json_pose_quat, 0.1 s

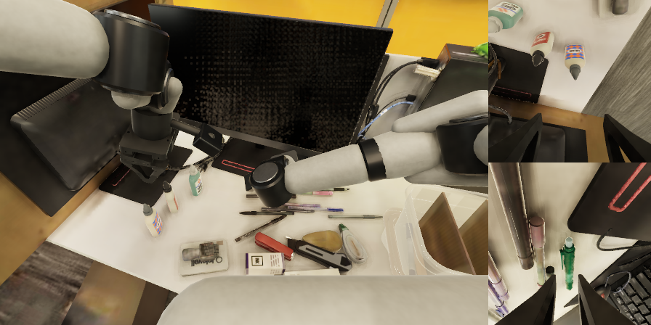R 474 -80 35, 36 -42 -83, 93 13 34, 19. L 360 224 219, 1 26 -97, -100 3 0, 55. Base. Camera 61 60 538, 69 0 -72, 0 -100 0
{"right": {"position": [0.474, -0.080, 0.035], "rotation": [0.289, 0.661, 0.692, -0.026], "gripper": 0.019}, "left": {"position": [0.360, 0.224, 0.219], "rotation": [0.095, -0.692, 0.710, 0.089], "gripper": 0.055}, "base": [0.000, 0.000, 0.000]}

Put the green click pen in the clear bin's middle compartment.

{"right": {"position": [0.474, -0.078, 0.028], "rotation": [0.289, 0.664, 0.689, -0.030]}, "left": {"gripper": 0.056}, "base": [0.000, 0.000, -0.001]}
